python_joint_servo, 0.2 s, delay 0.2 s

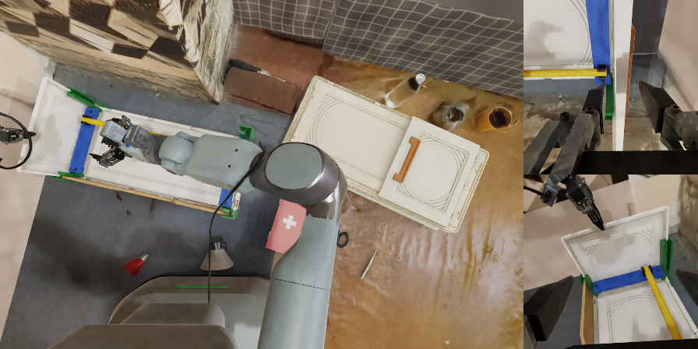R joints 14 79 -90 79 92 13 -5, 478 271 343, 23 90 -37, 93 -31 -18, 101. L joints -55 -39 145 -74 68 -23 -18, 506 519 289, 24 -6 -97, 21 98 0, 35. Camera 303 -199 1137, 9 2 -100, 0 -100 -2
right.servo_j([0.237, 1.376, -1.569, 1.372, 1.601, 0.223, -0.080])
right.gripper.move(0.101)
left.servo_j([-0.967, -0.686, 2.524, -1.289, 1.181, -0.410, -0.316])
left.gripper.move(0.035)

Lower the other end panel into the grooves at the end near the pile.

left.servo_j([-1.116, -0.651, 2.577, -1.363, 1.225, -0.468, -0.319])
